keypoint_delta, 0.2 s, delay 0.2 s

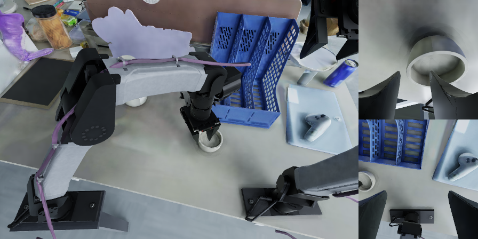R 340 248 364, -2 87 49, 100 2 1, 87. L 84 504 273, 1 100 1, 93 -2 37, 40. Camera 555, 2 83 56, 100 -2 0

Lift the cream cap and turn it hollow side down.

R500500500 L496516498490501495498498498
